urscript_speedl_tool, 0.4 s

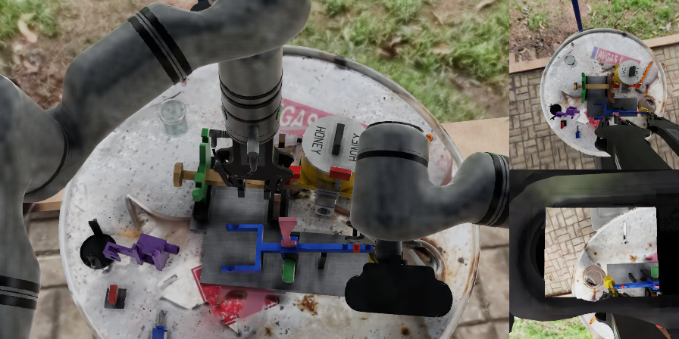R 165 742 330, 17 96 24, -98 14 16, 7. L 0 659 365, 1 100 1, 100 -1 -9, 24. Camera 846, 0 86 51, 100 0 0

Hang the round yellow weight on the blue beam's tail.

speedl(in_tool([0.001, -0.008, -0.001, 0.02, 0.00, 0.12]), a=5) # right
rq_move(255) # right
speedl(in_tool([0.000, 0.000, 0.000, 0.00, 0.01, 0.00]), a=5) # left
rq_move(159) # left
